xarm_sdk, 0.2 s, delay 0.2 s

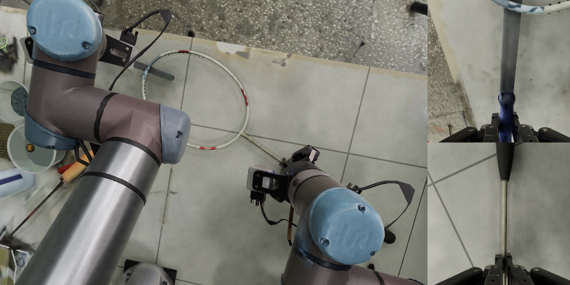R 398 -75 33, 3 6 -100, -91 42 0, 7. L 578 398 47, 6 41 -91, -99 15 0, 19. Camera 500 55 642, -13 6 -99, 18 -98 -9
right.set_servo_cartesian([398.2, -75.3, 32.8, -179.9, 4.0, -114.8])
right.set_gripper_position(70)
left.set_servo_cartesian([578.1, 397.7, 47.4, 179.8, 24.4, -98.8])
left.set_gripper_position(181)

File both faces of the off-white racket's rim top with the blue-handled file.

right.set_servo_cartesian([398.2, -75.4, 32.9, -179.9, 4.0, -114.8])
right.set_gripper_position(1)
left.set_servo_cartesian([572.4, 361.6, 46.8, 179.5, 23.0, -98.9])
left.set_gripper_position(3)
